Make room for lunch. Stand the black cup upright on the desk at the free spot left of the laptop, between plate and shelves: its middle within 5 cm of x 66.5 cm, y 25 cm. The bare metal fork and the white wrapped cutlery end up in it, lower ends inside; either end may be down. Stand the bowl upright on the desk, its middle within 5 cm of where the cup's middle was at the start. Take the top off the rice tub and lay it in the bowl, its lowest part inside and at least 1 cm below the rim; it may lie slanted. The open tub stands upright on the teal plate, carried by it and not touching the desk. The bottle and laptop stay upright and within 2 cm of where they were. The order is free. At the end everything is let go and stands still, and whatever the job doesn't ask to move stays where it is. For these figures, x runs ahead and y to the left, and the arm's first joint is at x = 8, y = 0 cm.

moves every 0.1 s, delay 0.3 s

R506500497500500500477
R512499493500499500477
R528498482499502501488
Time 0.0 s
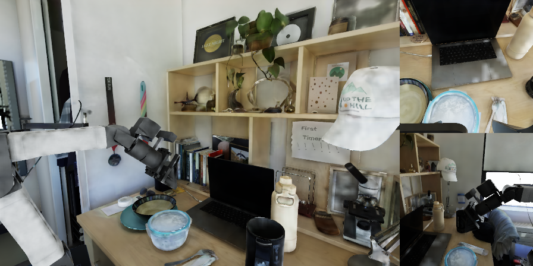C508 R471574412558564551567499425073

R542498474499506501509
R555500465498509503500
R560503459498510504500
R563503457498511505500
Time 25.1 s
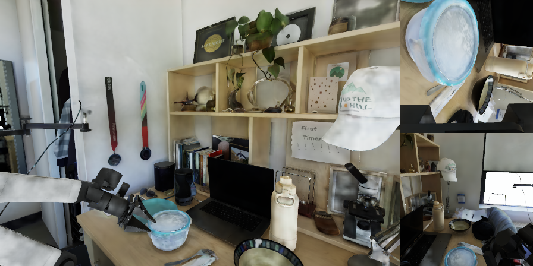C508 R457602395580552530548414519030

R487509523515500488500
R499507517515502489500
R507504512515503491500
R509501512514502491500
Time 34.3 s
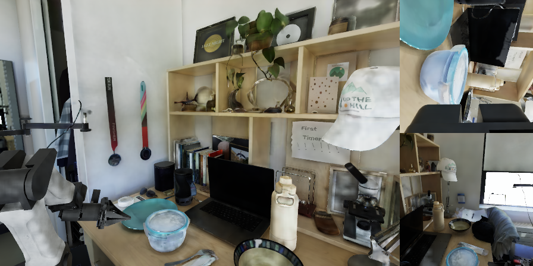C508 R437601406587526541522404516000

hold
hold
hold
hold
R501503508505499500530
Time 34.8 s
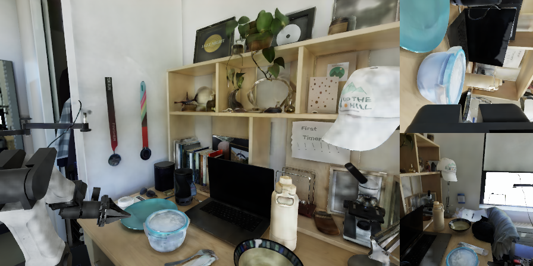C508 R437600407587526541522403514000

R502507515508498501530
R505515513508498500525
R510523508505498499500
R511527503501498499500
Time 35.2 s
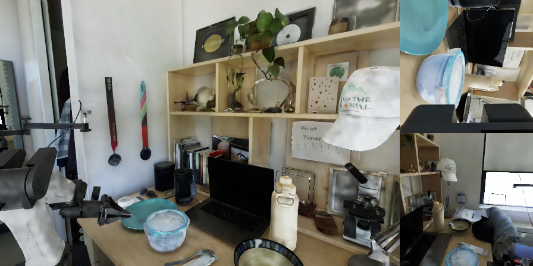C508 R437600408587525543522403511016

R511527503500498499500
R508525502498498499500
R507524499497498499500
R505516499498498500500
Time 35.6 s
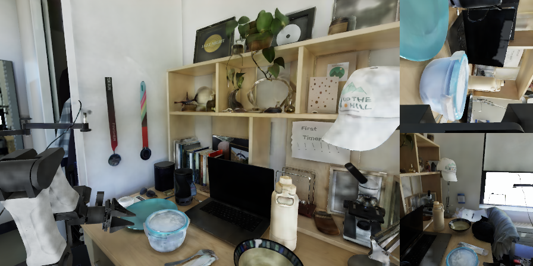C508 R440607410588521542519402508030

R503508499
R501503500
R501504499
R501505497498498502500
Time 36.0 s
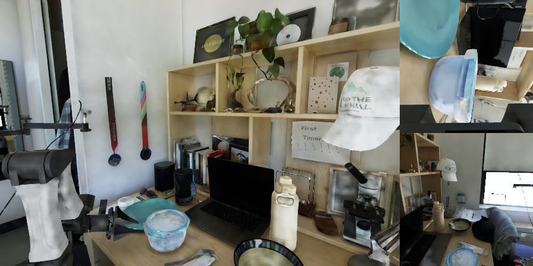C508 R442613410589521541517402512030

R501505497497498501500
R501505496497498501500
R501504497
R501501498
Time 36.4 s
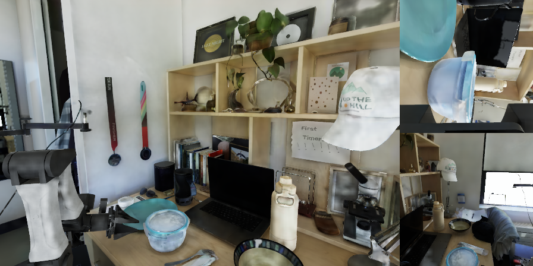C508 R442613410588520542518402510030

R500500500
hold
hold
hold
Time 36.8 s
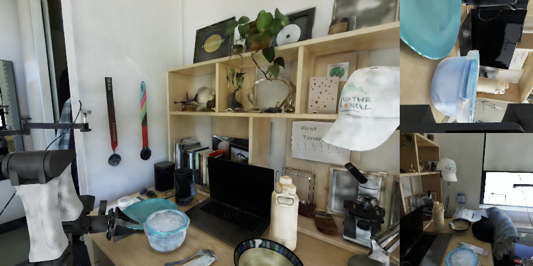C508 R442614410587522543519402512030

R506498507502503497500
R512497515504506495500
R515497516504506495500
R514493518506504497500
R512489515508503498500
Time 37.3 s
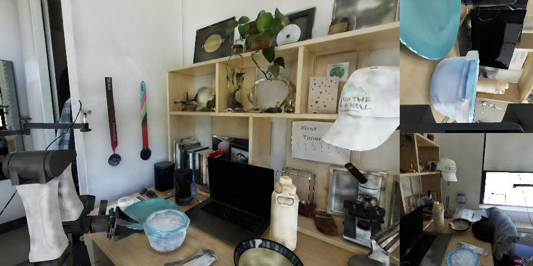C508 R443614410588522542518402513030

R512492512506502499500
R508496510504501499500
R504497509503500500500
R502497509503499500470
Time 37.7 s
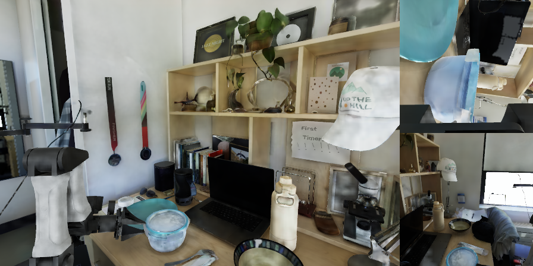C508 R448615412591518537515402512030

R503497509503500500470
R502497508503500500483
R502497508503500500490
R501498507502500500490
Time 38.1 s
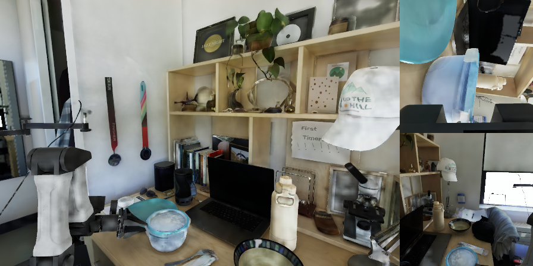C508 R449615412591518537515402512014

R501498507502500500490
R501498507
R501498507
R500498507
R500499505
R499499503
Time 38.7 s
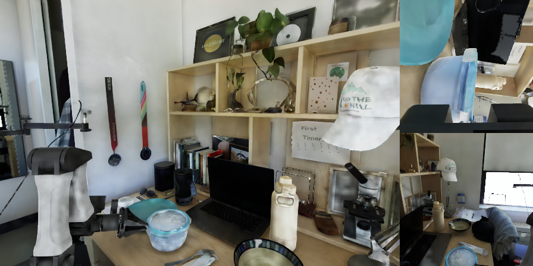C508 R450614413591517536515402510011

R499499502
R499499502
R499499502
hold
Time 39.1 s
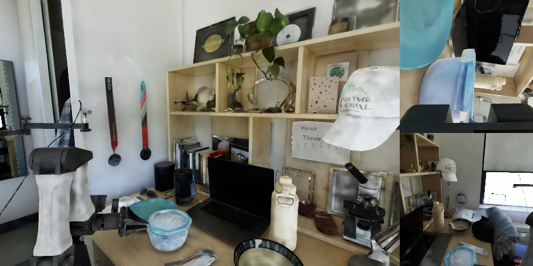C508 R450614414592517536514402510010

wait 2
R500491501503500497490
R501483502505500495490
R501478501505500493490
R501478499504500492491
R501484495501501493491
R501489492499502494491
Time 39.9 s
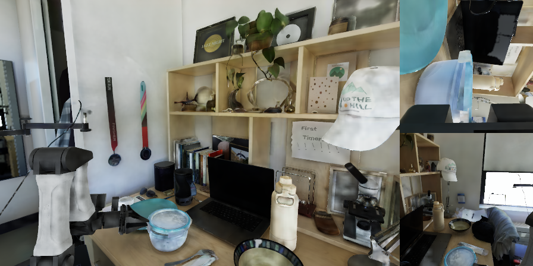C508 R450611415592514538512401507010

R501495490497502496491
R501498489497503497491
R501501488496503498491
R501503489496503499491
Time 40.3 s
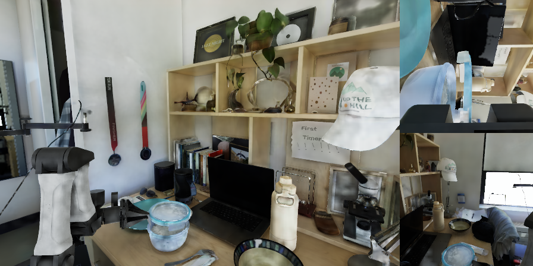C508 R450606417592507540507400502010

R501504488496503499491
R501504488496503499491
R501503489497503499491
R501502493498502499491
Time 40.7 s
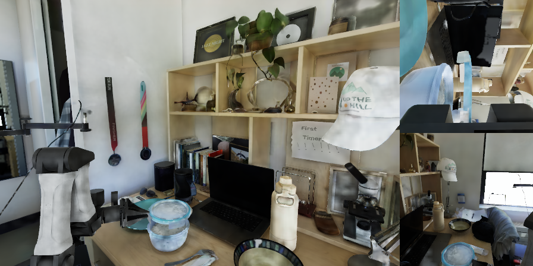C508 R450605417592506540506400502010

R501500496
hold
hold
hold
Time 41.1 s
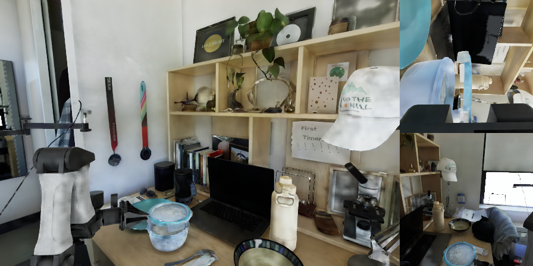C508 R451606415592506538505400505010

hold
hold
R503497499493499502491
R506493497486499503491
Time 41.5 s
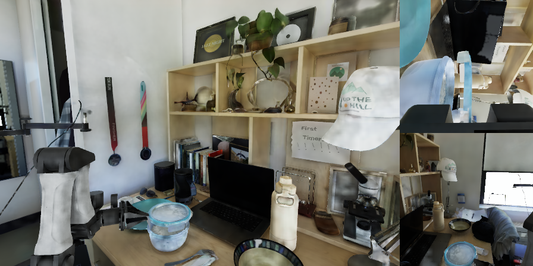C508 R451606414592506538504400505010

R513477498490498504491
R520466501497498505491
R535470497500500506491
R547476493501501506491
R558493484497503507491
